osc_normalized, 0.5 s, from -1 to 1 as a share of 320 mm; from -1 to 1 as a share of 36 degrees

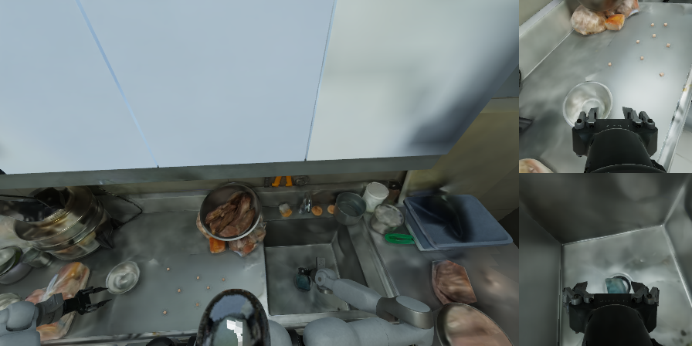R 408 -331 225, 46 8 -88, -12 -98 -15, 89. L 263 614 487, 46 -41 -79, -83 -52 -21, 51. Camera -65 -51 1569, 68 -3 -73, -5 -100 -1

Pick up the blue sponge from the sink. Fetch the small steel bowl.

[-0.004, 0.000, -0.226, -0.001, 0.002, 0.000, -0.73, -0.006, 0.024, -0.014, 0.033, -0.002, -0.048, 0.01]
